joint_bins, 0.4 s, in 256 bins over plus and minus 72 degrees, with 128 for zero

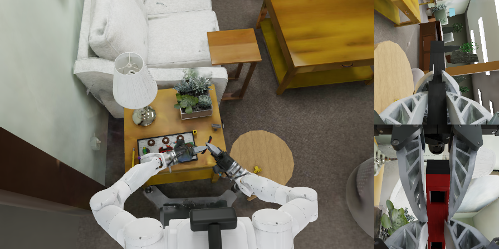R joints -61 -44 0 -75 -38 5 -62, 437 -77 204, 72 67 17, -13 -12 99, 17. L joints 55 -48 -14 -74 -114 25 -39, 413 -57 203, 25 -97 -8, -13 -11 99, 17. Camera 17 59 1433, 40 -2 -92, -7 -100 -1

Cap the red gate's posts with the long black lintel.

128 128 128 128 128 128 128 10 128 128 128 128 129 128 128 13
